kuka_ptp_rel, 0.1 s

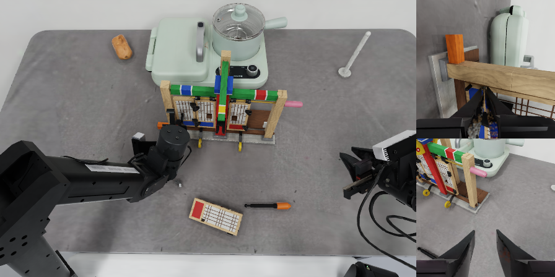R joints -19 39 42 -43 -37 -27, 245 -279 202, 74 35 -57, 43 -90 0, 26. L joints -42 104 42 34 -34 -106, 396 85 73, 91 -5 -42, 42 -2 91, 0. Camera -2 -1 702, 49 1 -87, 1 -100 0

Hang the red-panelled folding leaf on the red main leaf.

R: GRIP(26.4)
L: PTP_REL {A1 -0.21, A2 -0.29, A3 -0.14, A4 -0.18, A5 -0.15, A6 -0.09}
